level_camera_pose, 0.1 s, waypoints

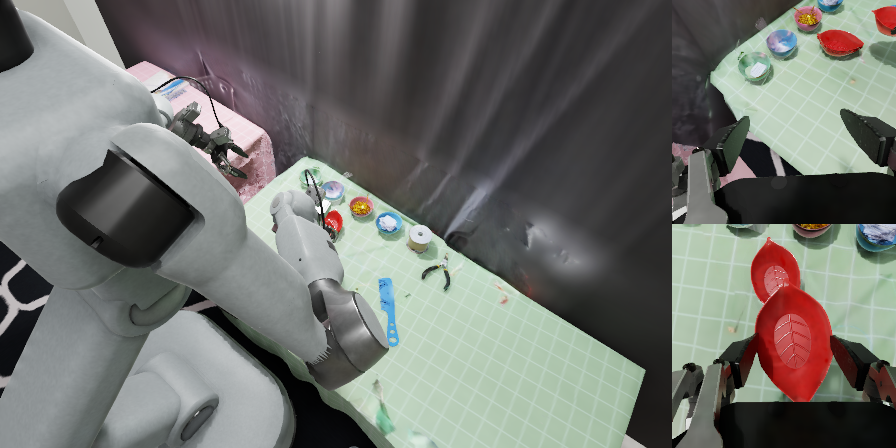R -39 912 677, 19 90 40, 90 1 -44, 71. L -278 840 887, 67 74 7, 10 0 -100, 85. Camera 1009, 0 78 62, 100 0 0
R490728419519590540590501456071 L431710472567574507510500400085

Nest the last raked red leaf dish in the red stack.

R489728421519590540590501456048 L431710472566574507510500400086
